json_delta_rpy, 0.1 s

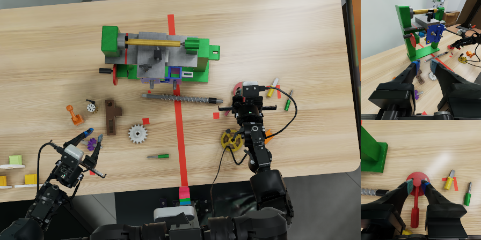R 364 -210 38, 70 -5 -72, -7 -100 0, 17. L 262 216 223, 77 -58 -27, -60 -80 0, 23. Camera 175 0 1470, 8 -1 -100, -9 -100 0

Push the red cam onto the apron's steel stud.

{"right": {"position": {"x": -2.2, "y": 8.1, "z": 3.3}, "rotation": {"roll": -2.9, "pitch": -0.9, "yaw": 2.9}, "grip": 0.00}}
